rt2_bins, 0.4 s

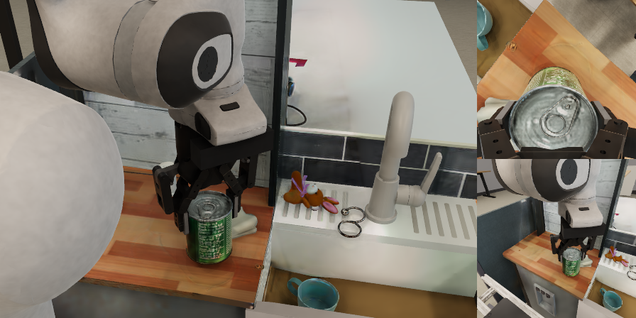R 331 -78 210, -1 1 -100, -65 76 2, 62. Camera -181 -221 639, 83 16 -54, 20 -98 0

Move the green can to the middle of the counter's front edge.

0 128 172 129 128 128 128 189
